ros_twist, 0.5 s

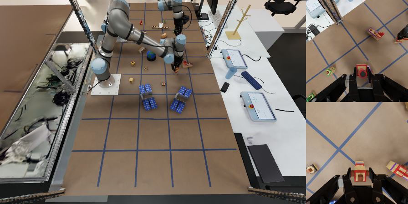R 651 -239 64, 1 -2 -100, 73 69 0, 54. L 685 46 207, 20 -13 -97, -58 -81 -1, 31. Camera 434 -1131 991, -1 49 -87, 100 -1 -1

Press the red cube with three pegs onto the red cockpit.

right_twist: {linear: {x: 0.001, y: 0.000, z: -0.005}, angular: {x: 0.00, y: 0.00, z: 0.00}}
right_gripper: {position: 0.014}
left_twist: {linear: {x: 0.000, y: 0.000, z: 0.000}, angular: {x: 0.00, y: 0.00, z: 0.00}}
left_gripper: {position: 0.000}
